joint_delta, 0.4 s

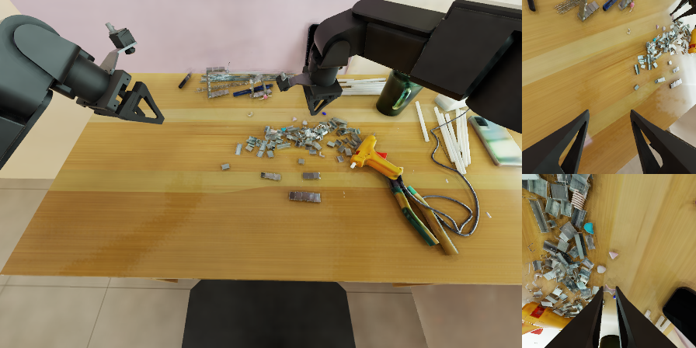R joints -75 18 85 -53 -62 63 71, 647 -109 37, -1 1 -100, 99 15 0, 18. L joints 36 -51 -29 111 77 16 -88, 522 248 132, 20 -41 -89, -43 -85 29, 60. Torso joints 120. Base. Camera 220 26 431, 50 0 -86, 0 -100 0

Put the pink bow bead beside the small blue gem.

R497500500507515520482497 B500500500
